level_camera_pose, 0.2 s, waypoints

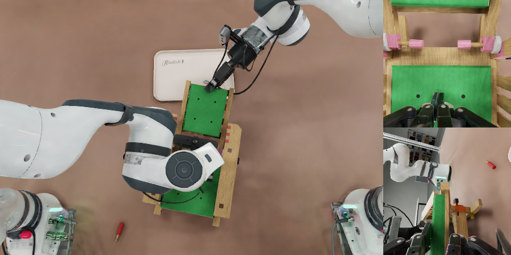R 37 835 437, -69 30 -66, 6 93 35, 26. L -17 910 185, 3 98 17, 98 0 -19, 0. Camera 1034, -2 94 35, 100 2 0
R509709359431530434506593535026 L496728296503598517598500481000

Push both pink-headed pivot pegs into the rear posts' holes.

R508708358431529434506593535000
